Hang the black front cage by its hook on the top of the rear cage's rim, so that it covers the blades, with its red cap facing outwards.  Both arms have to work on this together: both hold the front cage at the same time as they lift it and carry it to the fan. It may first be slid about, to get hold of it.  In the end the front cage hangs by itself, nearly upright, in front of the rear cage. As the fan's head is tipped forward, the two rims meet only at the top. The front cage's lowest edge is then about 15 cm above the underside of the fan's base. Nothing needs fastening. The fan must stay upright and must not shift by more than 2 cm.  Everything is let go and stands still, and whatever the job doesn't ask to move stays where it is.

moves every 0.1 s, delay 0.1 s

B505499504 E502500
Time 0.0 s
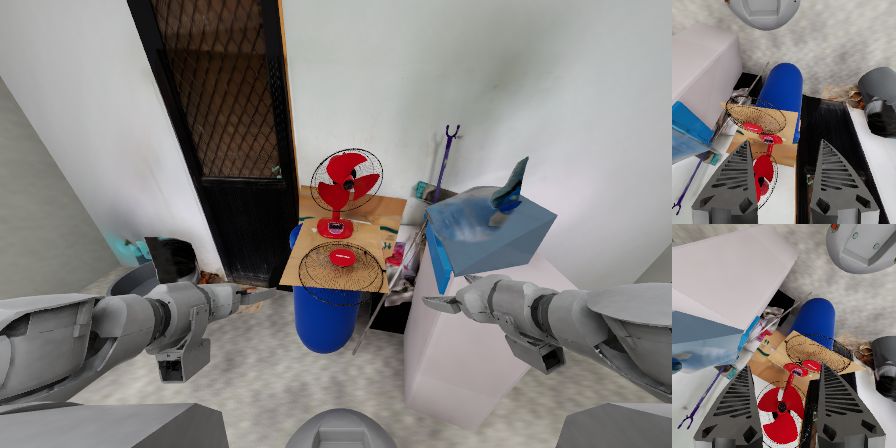C528 R571595341502563577409533475119e621578232 L446597336508565576401510502119e392568212 E500527

B510498504
B514497504
B518495505
B520494505
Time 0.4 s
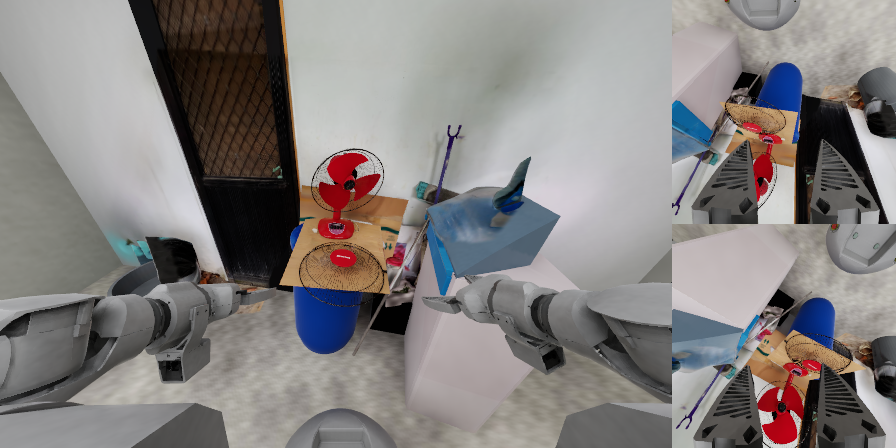C527 R570596345501563577409533474119e621578236 L445598338507565576400510501119e392569214 E500527

B521493505
B521493505
B521493505
B521493505
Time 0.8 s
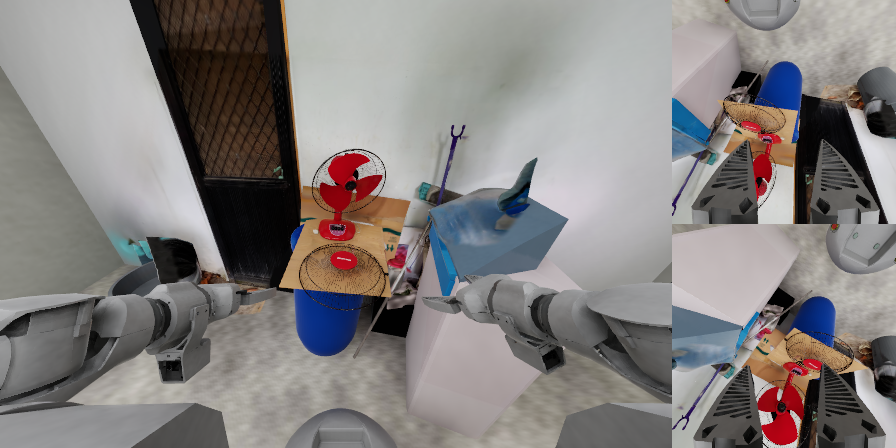C527 R572592342502563577409533476119e621575232 L447594338509565575401510503119e392566214 E500527

B521493505
B521493505
B521493505
B521493505
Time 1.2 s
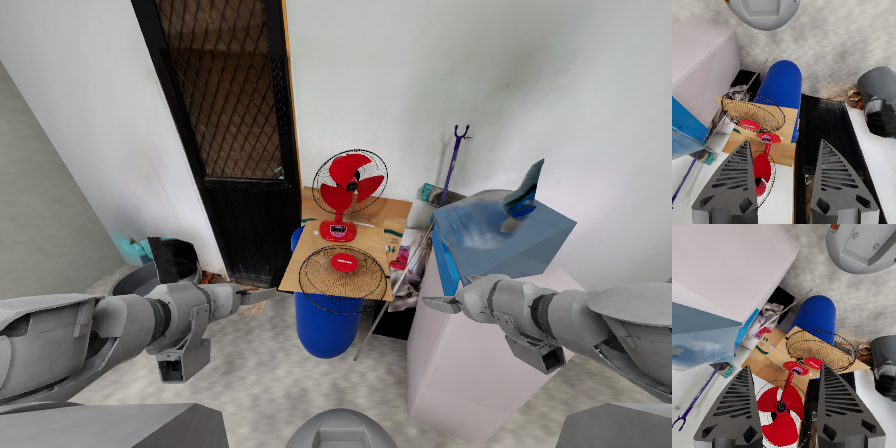C527 R569596347502563577409533475119e618579238 L444598342508565576401510502119e389570218 E500527

B521493505
B521493505
B521492506
B521492506
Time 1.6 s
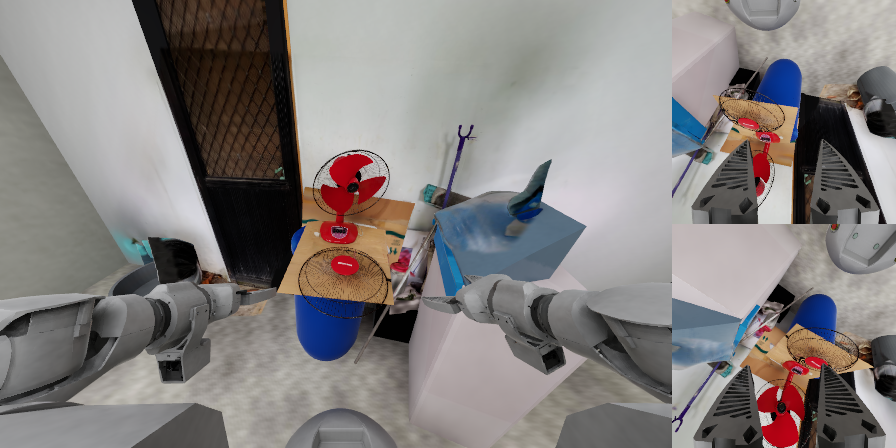C527 R572594342502563577409533475119e622577233 L447596338508565575401510502119e392568214 E500527

B521492505
B521492505
B521493505
B521493505
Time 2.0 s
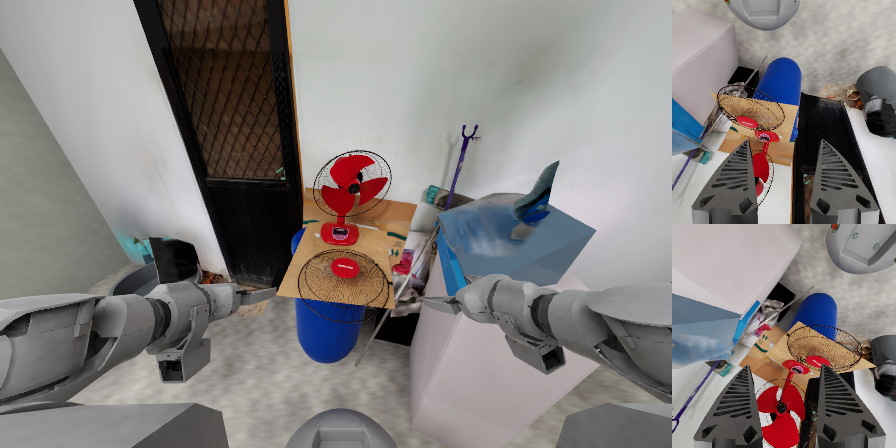C527 R568594343501563577409533475119e619576234 L444596337508565576401510502119e390567213 E500527

B520493505
B520493505
B520493505
B521493505
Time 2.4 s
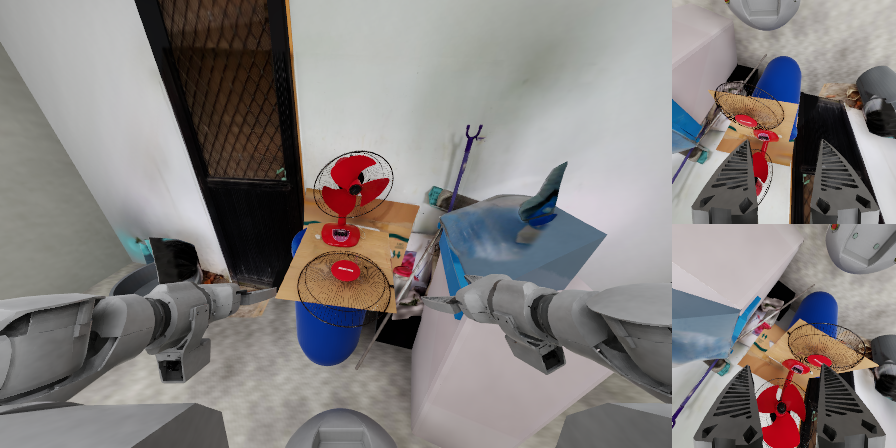C527 R571593341503563577409533476119e620576231 L447595338509565575401510504119e390567215 E500527

B521493505
B521492505
B521492505
B521492505
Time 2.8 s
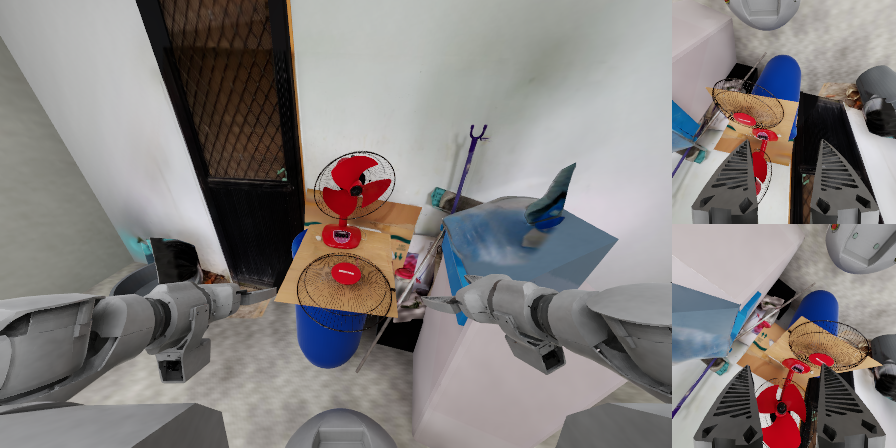C528 R570594344502563577409533475119e620576234 L446596339508565576401510502119e391567215 E500527

B521493505
B521493505
B521493505
B521493505
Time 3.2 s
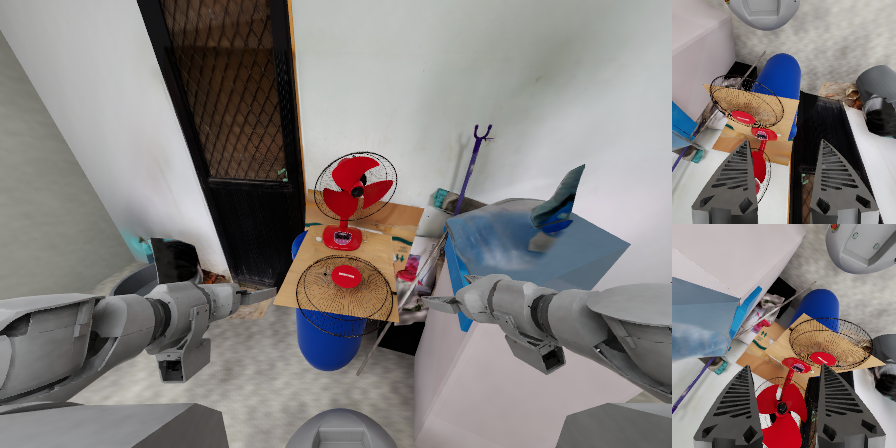C527 R572593343502563577409533475119e621576233 L447595338508565576401510502119e392567214 E500527

B520493505
B520492505
B520492505
B521492505
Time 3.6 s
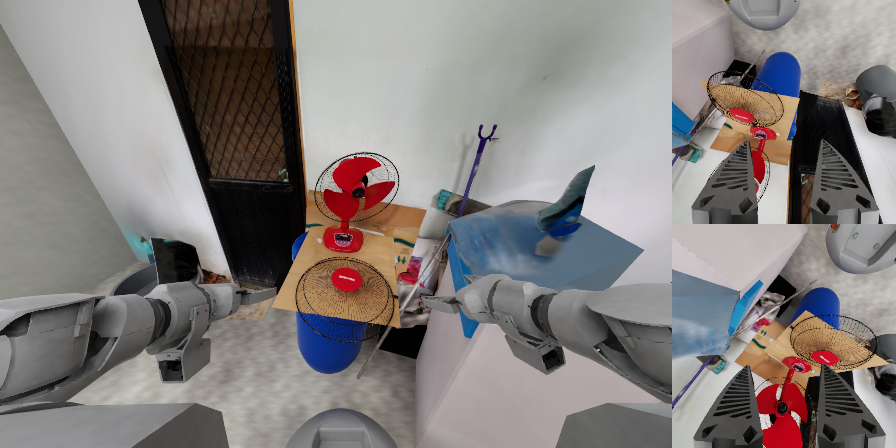C527 R570594341502563577409533476119e619576231 L445596336509565575401510503119e390567213 E500527

B521493505
B521493505
B521493505
B521493505
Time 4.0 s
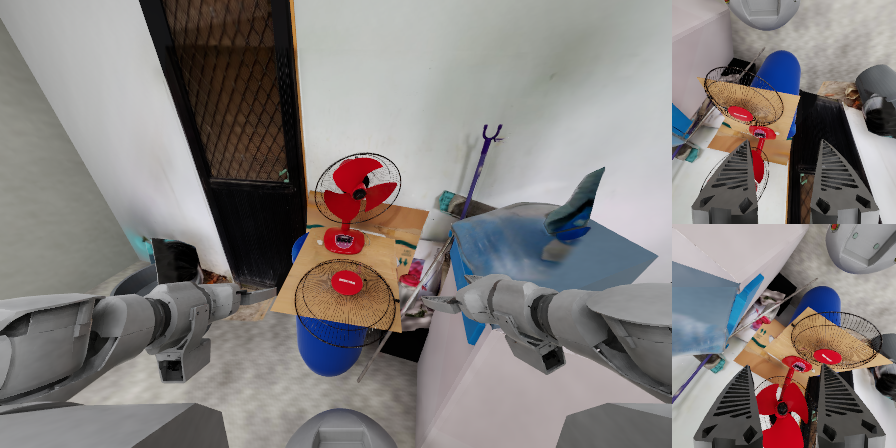C527 R573590344502563577409533476119e622573234 L448592339508565575401510503119e393564215 E500527

B521493505
B521492505
B521492505
B520492505
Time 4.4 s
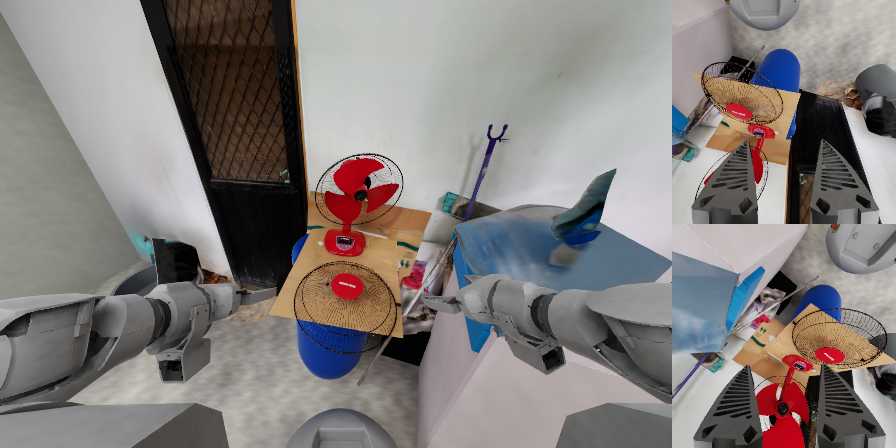C527 R572593344502563577409533476119e621576234 L447595340509565575401510503119e392567216 E500527

B520493505
B520493505
B521493505
B521493505
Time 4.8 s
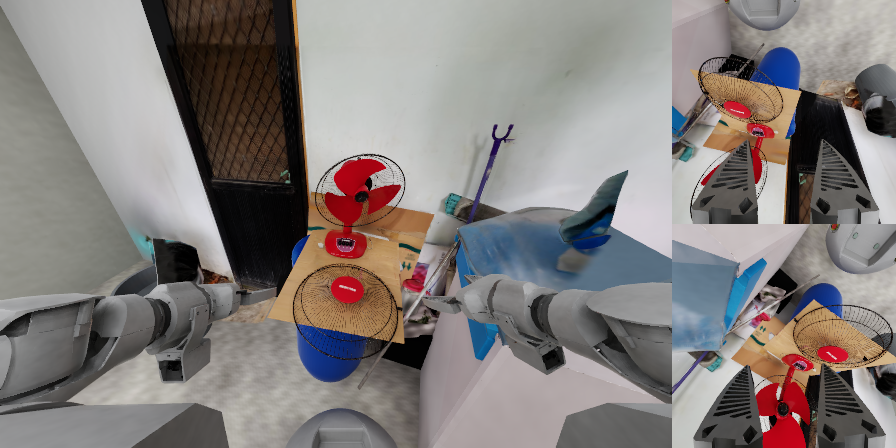C527 R571595344501563577409533474119e622578235 L447597338508565576401510501119e393568214 E500527

B521492506
B521492505
B521492505
B521493505
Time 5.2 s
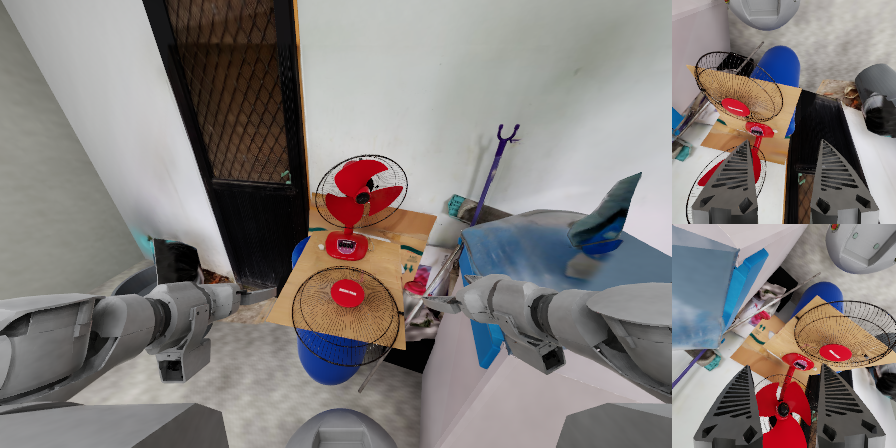C528 R572595342501563577409533474119e622578233 L447597336508565576401510501119e393569212 E500527

B521493505
B521493505
B520493505
B520492505
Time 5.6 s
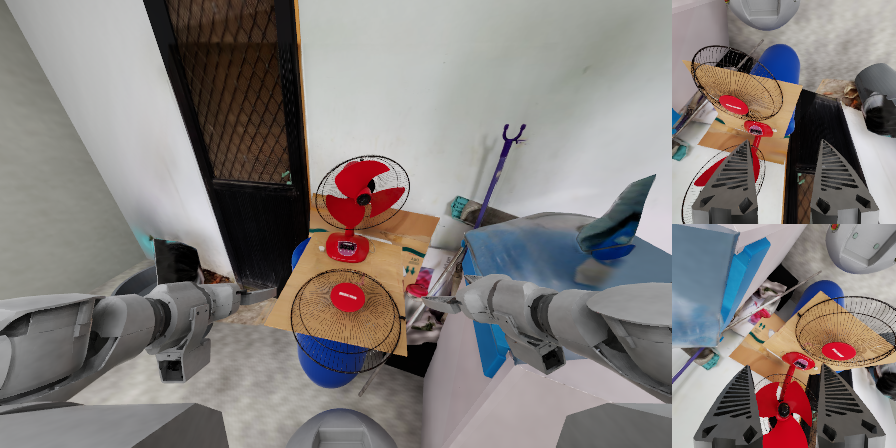C528 R571595344501563577409533474119e622578235 L447597337507565576401510501119e393569213 E500527

B520492505
B520492505
B521493505
B521493506
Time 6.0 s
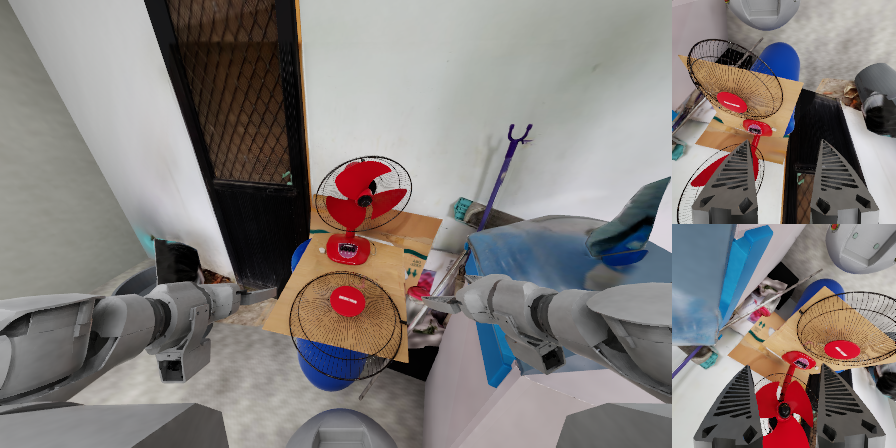C527 R572591341502563577409533476119e621574231 L447593337509565575401510503119e391565213 E500527

B521493505
B521493505
B521492505
B521492505
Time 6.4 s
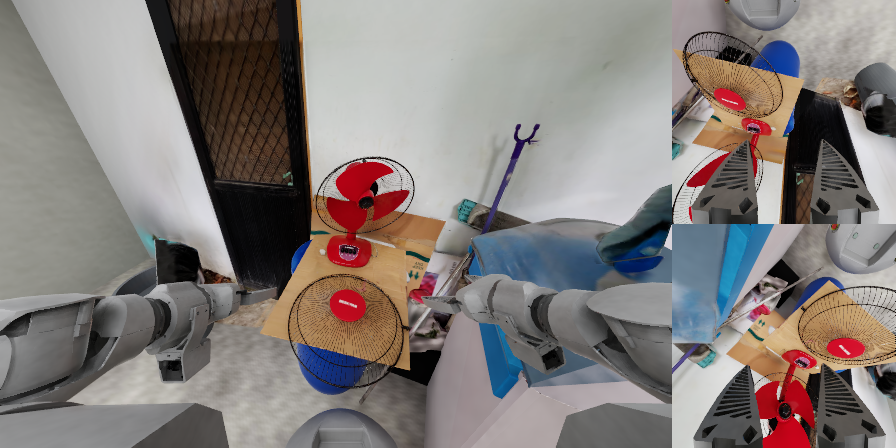C527 R571592341502563577409533476119e620575231 L446594337509565575401510503119e390565214 E500527

B520492505
B520493505
B520493505
B520493505
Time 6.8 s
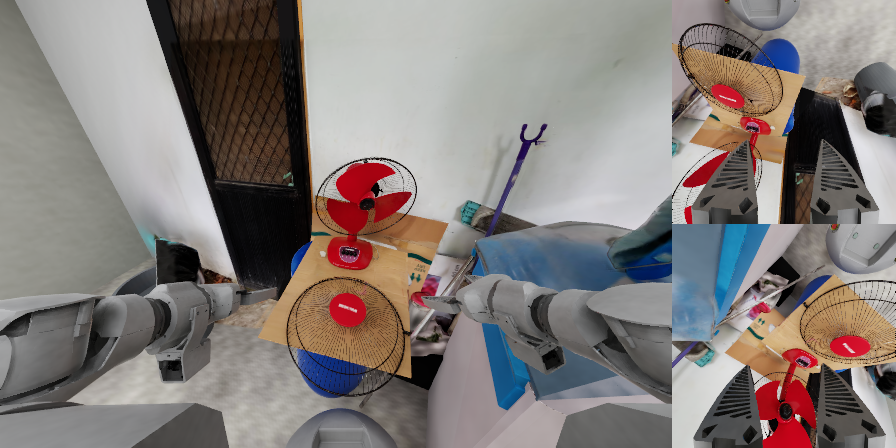C527 R572592341502563577409533475119e621575231 L447594336508565576401510502119e392565212 E500527

B521493505
B521492505
B521492505
B521492505
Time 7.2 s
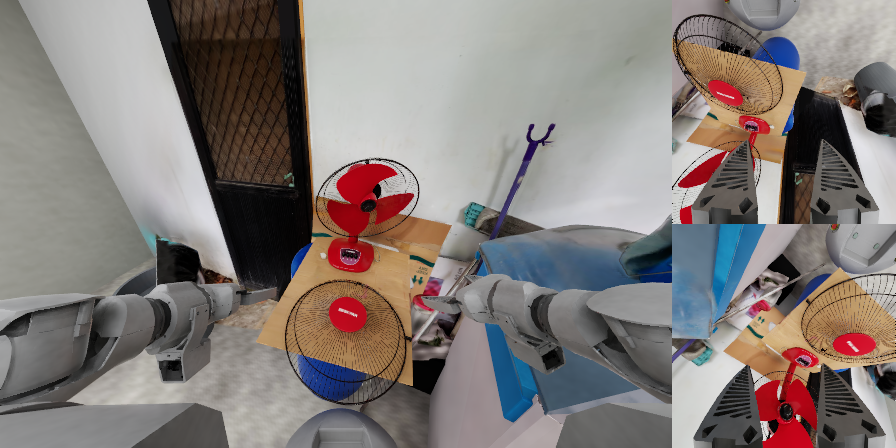C527 R570594342502563577409533476119e619577232 L445596337509565575401510503119e389567214 E500527

B521492506
B520493506
B520493505
B520493505
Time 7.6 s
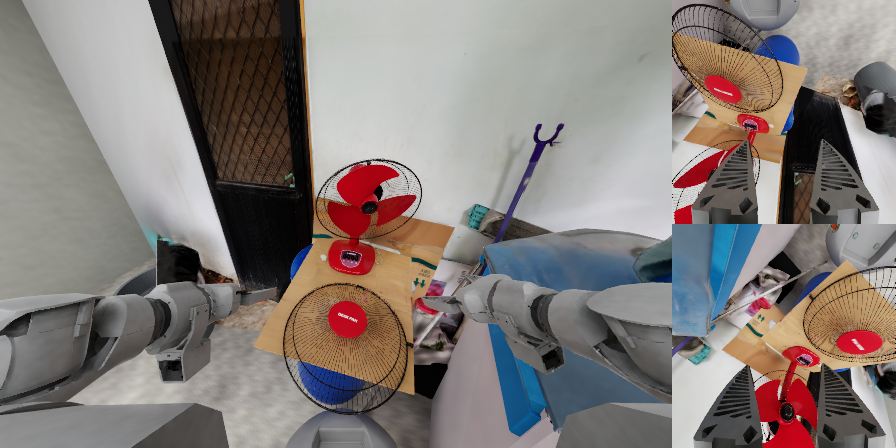C527 R571593342503563577409533476119e619576231 L446595338509565575401510503119e390567215 E500527

B516494503
B511495502
B506496501
hold
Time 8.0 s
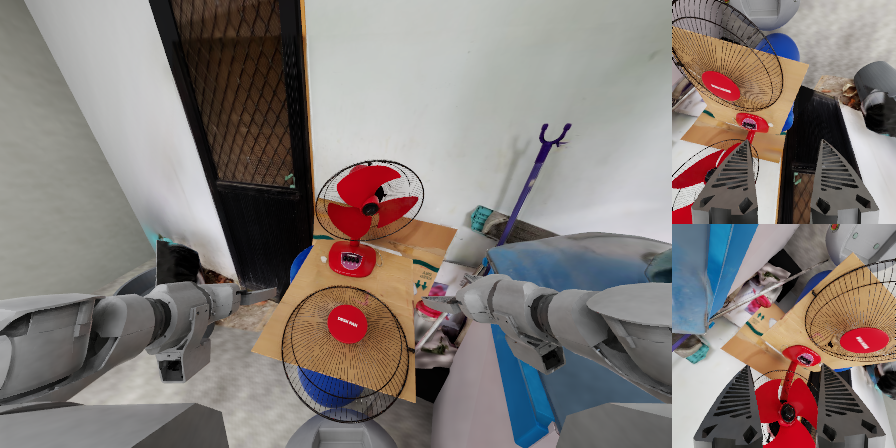C527 R571591342501563577409533475119e622573233 L447592337508565576401510502119e392564212 E500527

hold
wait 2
R499503502500501502500 L503503504499501499500
R498507504499502505500 L506506508499502498500
R497508505499503506500e500497490 L507506511499502498500e487484511
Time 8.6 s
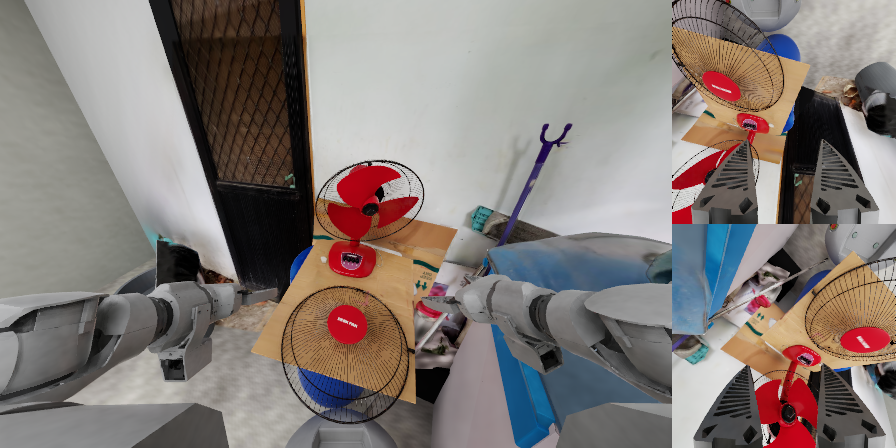C528 R572597343501564577408531476119e621579232 L448599338510566575401511503119e392568214 E500527

R498507505499503506500e503493488 L507506512499502498500e484478512
R497511502498503506500 L508509509497503498500
R499510503499503505500 L507508509498503498500
R498510503499503506500e501494489 L508506510498502498500
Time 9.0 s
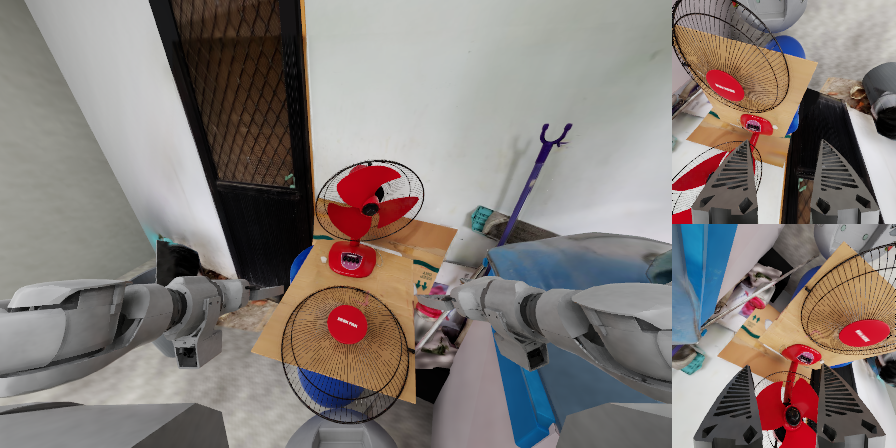C528 R571599345499564577405523479119e621579229 L451601342514567573401514506119e387563219 E500527

R498509504499503506500e504490489 L507506511499502498500e490487515
R497512502498502506500 L507506512499502498500e491486514
R497511502498502506500 L506509510498502499500
R498510503498503506500e499500496 L506506511498503499500
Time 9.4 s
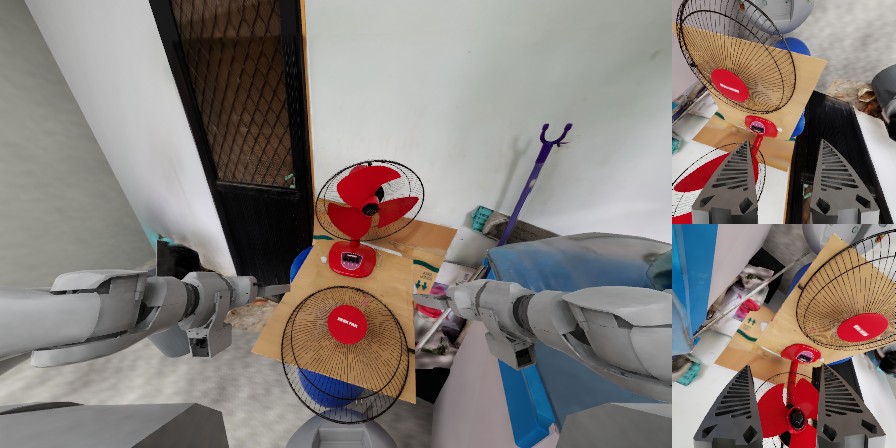C528 R570603347496565576403515482119e621578226 L455604346519568571402518508119e384560225 E500527

R498509505499503505500e499500497 L506504512499503498500
R498510504498503505500 L508505512499502497500
R498509503498503506500 L507506512499502498500
R497508504499503506500 L506505513499502498500
